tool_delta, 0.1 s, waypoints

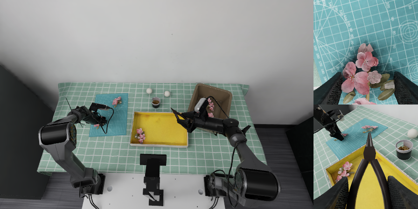R 114 719 359, -80 43 41, 55 24 80, 46. L -358 906 430, 5 96 26, 98 0 -21, 59. Camera 926, -1 86 52, 100 1 0

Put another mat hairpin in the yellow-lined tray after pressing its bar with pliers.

R500501500500500500484 L504503485500499499486
